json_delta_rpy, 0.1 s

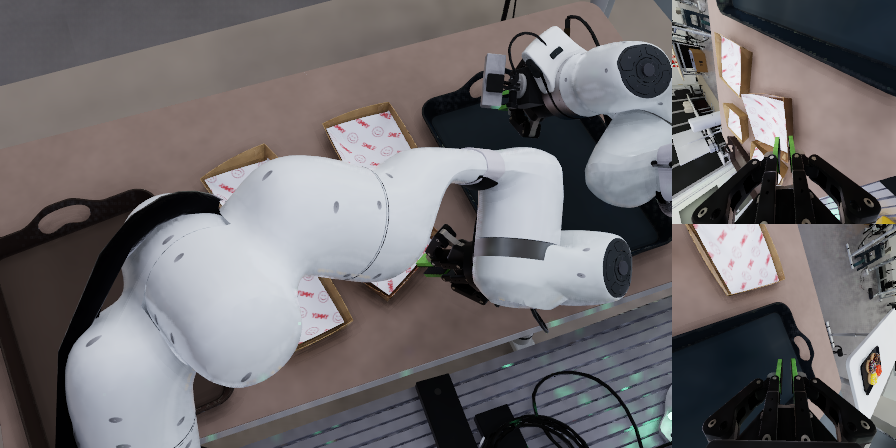R 519 -271 106, 60 7 -80, 77 -34 55, 17. L 302 -42 63, 57 34 -74, -64 -37 -67, 17. Camera -222 307 1134, 50 -19 -84, -34 -94 1

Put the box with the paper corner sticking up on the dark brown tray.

{"right": {"grip": 0.20}, "left": {"position": {"x": 3.9, "y": 2.2, "z": -6.0}, "rotation": {"roll": -0.1, "pitch": 0.2, "yaw": 0.1}, "grip": 0.20}}
